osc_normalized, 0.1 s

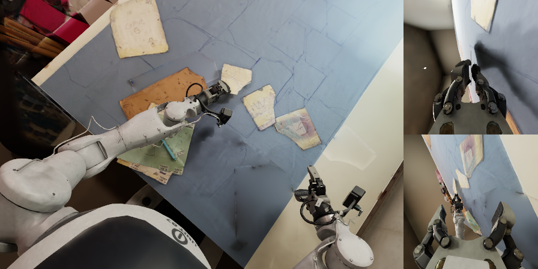R 458 -211 132, 59 56 -59, -42 -41 -81, 110. L 576 201 49, 94 -24 -25, -25 6 -97, 1. Camera 216 22 882, 18 15 -97, 64 -77 0

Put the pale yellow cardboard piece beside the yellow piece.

[0.000, 0.000, 0.000, 0.000, 0.000, 0.000, -0.83, 0.001, 0.002, -0.014, 0.000, 0.000, 0.000, 1.00]
